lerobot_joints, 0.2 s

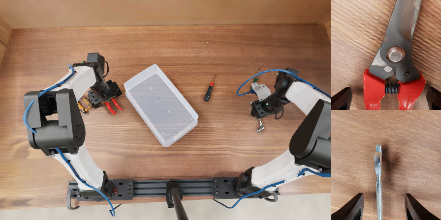R joints -22 108 62 -44 0 -38, 289 -370 16, -1 0 -100, 26 -97 -1, 42. L joints 3 118 75 -48 -1 -28, 360 266 14, -1 0 -100, 51 -86 -1, 77. Camera 62 30 788, 31 -1 -95, -2 -100 0
{"right_j1.pos": -22.2, "right_j2.pos": 107.7, "right_j3.pos": 62.0, "right_j4.pos": -44.1, "right_j5.pos": 0.2, "right_j6.pos": -38.4, "right_grip.pos": 44, "left_j1.pos": 2.9, "left_j2.pos": 117.6, "left_j3.pos": 75.0, "left_j4.pos": -47.7, "left_j5.pos": -0.7, "left_j6.pos": -27.9, "left_grip.pos": 81}

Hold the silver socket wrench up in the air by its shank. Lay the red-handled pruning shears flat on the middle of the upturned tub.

{"right_j1.pos": -22.3, "right_j2.pos": 108.3, "right_j3.pos": 62.3, "right_j4.pos": -44.4, "right_j5.pos": -0.2, "right_j6.pos": -38.8, "right_grip.pos": 44, "left_j1.pos": 2.9, "left_j2.pos": 117.7, "left_j3.pos": 74.0, "left_j4.pos": -47.4, "left_j5.pos": -0.4, "left_j6.pos": -28.1, "left_grip.pos": 82}
